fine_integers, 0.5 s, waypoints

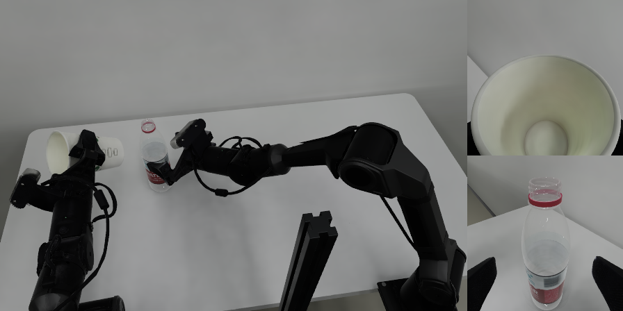R 362 175 158, 57 75 -34, 79 -61 -1, 99. L 260 320 294, 100 6 -6, 8 -58 81, 75. Camera -235 102 834, 64 -9 -77, -13 -99 0
36181,17451,15810,-19934,-9719,-13886,9917,25987,31986,29420,16950,9323,16479,7469

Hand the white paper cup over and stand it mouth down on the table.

33017,-148,21270,-19475,-3854,-12898,9946,31396,21079,29679,13971,10481,10375,7402
